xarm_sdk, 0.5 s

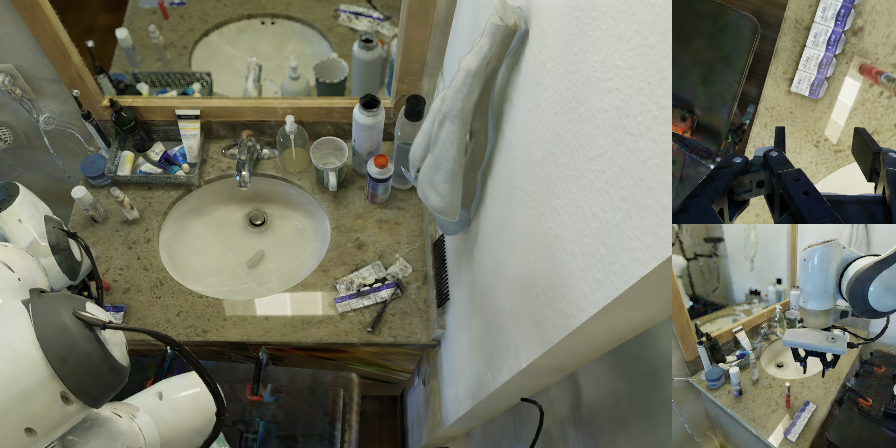R 284 227 162, -5 -2 -100, 95 32 -5, 52. Camera -65 -288 1186, 46 4 -89, 7 -100 -1
arm.set_servo_cartesian([284.2, 227.0, 161.7, -177.0, 0.3, 108.9])
arm.set_gripper_position(500)

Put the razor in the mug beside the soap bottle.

arm.set_servo_cartesian([288.6, 145.7, 151.7, -176.2, 1.2, 114.6])
arm.set_gripper_position(503)
